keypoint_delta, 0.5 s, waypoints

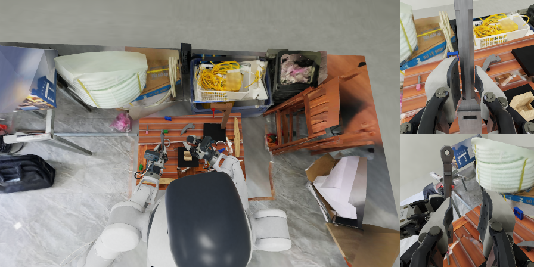R -65 1037 294, -84 -11 53, 48 28 83, 29. L -188 1110 283, 24 12 96, 97 3 -25, 15. Camera 1325, 0 95 30, 100 0 0

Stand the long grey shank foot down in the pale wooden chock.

R460504513499475474483471473 L508499503492471503522472496
